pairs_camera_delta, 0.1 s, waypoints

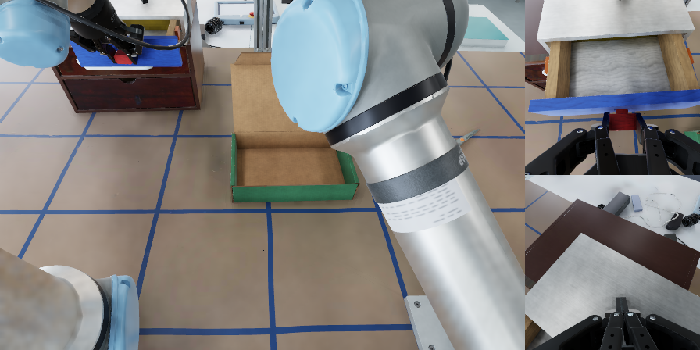R -274 -413 731, -31 25 92, 81 -44 39, 0. L -280 -240 642, -1 17 99, 100 4 1, 36. Camera 577, 2 -65 -76

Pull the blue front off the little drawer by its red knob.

R: position x=-1 y=-6 z=+6 rotation rx=-0.4 ry=+0.1 rz=-0.3 grip=-1 | L: position x=-2 y=-10 z=+8 rotation rx=+0.3 ry=+0.8 rz=+1.0 grip=-36
